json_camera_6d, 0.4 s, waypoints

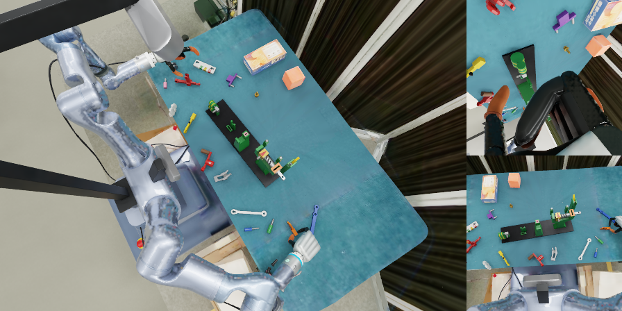R 262 328 969, -34 -39 86, 85 -51 11, 20, tips -35 95 112, -58 113 138, -43 77 79, -57 76 66, -73 78 56. L -186 -379 967, 71 46 54, 67 -66 -33, 101, tips 20 67 139, 30 160 140, 30 83 80, 44 81 69, 59 84 56. Camera 1051, 0 -24 -97
{"right": {"position": [0.262, 0.328, 0.969], "rotation": [-0.391, -0.770, -0.504, 0.854, -0.508, 0.113], "gripper": 0.020, "thumb": [-0.035, 0.095, 0.112], "index": [-0.058, 0.113, 0.138], "middle": [-0.043, 0.077, 0.079], "ring": [-0.057, 0.076, 0.066], "little": [-0.073, 0.078, 0.056]}, "left": {"position": [-0.186, -0.379, 0.967], "rotation": [-0.208, -0.594, 0.777, 0.675, -0.662, -0.326], "gripper": 0.101, "thumb": [0.020, 0.067, 0.139], "index": [0.030, 0.160, 0.140], "middle": [0.030, 0.083, 0.080], "ring": [0.044, 0.081, 0.069], "little": [0.059, 0.084, 0.056]}}

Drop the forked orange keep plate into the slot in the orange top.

{"right": {"position": [0.255, 0.321, 0.990], "rotation": [-0.390, -0.771, -0.503, 0.856, -0.505, 0.112], "gripper": 0.026, "thumb": [-0.035, 0.096, 0.111], "index": [-0.058, 0.113, 0.138], "middle": [-0.043, 0.077, 0.079], "ring": [-0.057, 0.076, 0.066], "little": [-0.073, 0.078, 0.056]}, "left": {"position": [-0.187, -0.379, 0.967], "rotation": [-0.208, -0.594, 0.777, 0.675, -0.662, -0.326], "gripper": 0.101, "thumb": [0.020, 0.067, 0.139], "index": [0.030, 0.160, 0.140], "middle": [0.030, 0.083, 0.080], "ring": [0.044, 0.081, 0.069], "little": [0.059, 0.084, 0.056]}}
